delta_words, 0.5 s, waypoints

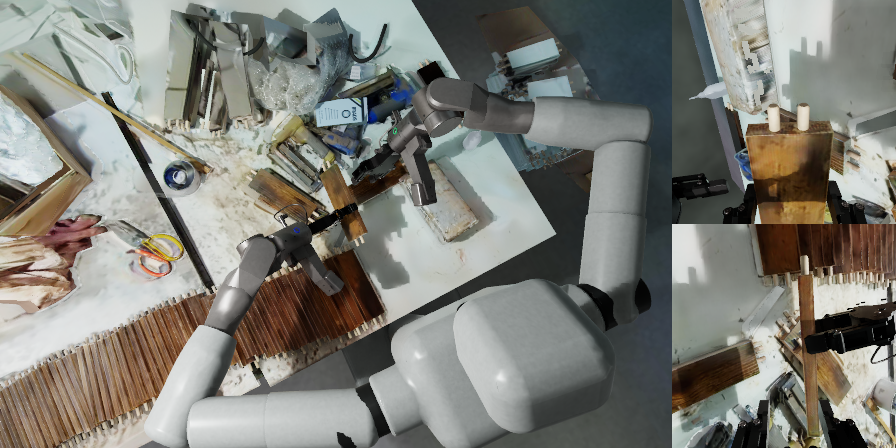R 62 1027 282, -46 84 -28, -81 -53 -24, 42. L 15 1075 210, 64 62 45, -58 78 -25, 59. Camera 1209, 0 99 17, 100 0 0

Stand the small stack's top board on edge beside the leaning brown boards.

R left 9 down 1 near 12 tipaway 2 ccw 3 tipleft 1 close 1 L right 17 up 1 near 9 tipaway 3 cw 2 tipright 6 close 41
